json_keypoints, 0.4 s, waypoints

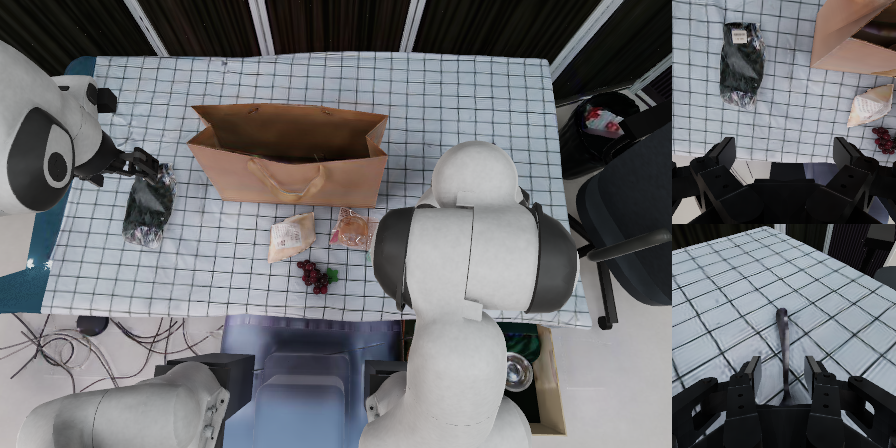R 581 -421 38, 61 -50 -61, -62 -78 1, 38. L 394 295 359, 0 0 -100, 10 -100 0, 85. Camera 153 -82 1026, 26 1 -97, 4 -100 0
{"right": {"points": [507.0, -361.3, 112.0, 598.7, -398.3, 38.0, 562.4, -443.8, 38.7]}, "left": {"points": [393.4, 294.7, 478.8, 398.8, 243.0, 358.5, 388.6, 347.5, 359.0]}}

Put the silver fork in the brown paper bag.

{"right": {"points": [508.7, -362.2, 91.8, 600.7, -398.8, 17.9, 564.2, -444.5, 18.3]}, "left": {"points": [393.6, 294.9, 478.8, 399.0, 243.1, 358.6, 388.8, 347.6, 359.0]}}
